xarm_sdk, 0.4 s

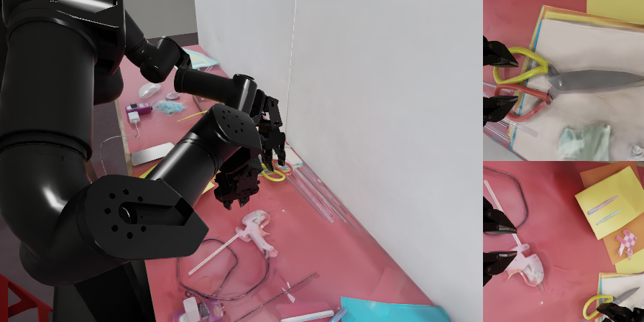R 233 -210 150, 4 34 -94, 100 -8 1, 23. L 458 5 33, 11 -31 -95, 97 25 3, 38. Camera 55 -726 709, 28 73 -62, 93 -37 -1
right.set_servo_cartesian([232.7, -210.4, 150.3, 179.5, -20.3, 85.4])
right.set_gripper_position(183)
left.set_servo_cartesian([458.5, 5.4, 33.3, 178.0, 18.9, 103.6])
left.set_gripper_position(303)

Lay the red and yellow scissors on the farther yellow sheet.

right.set_servo_cartesian([232.7, -210.5, 150.2, 179.5, -20.2, 85.3])
right.set_gripper_position(182)
left.set_servo_cartesian([462.1, 7.2, 23.5, 177.3, 18.2, 103.1])
left.set_gripper_position(305)
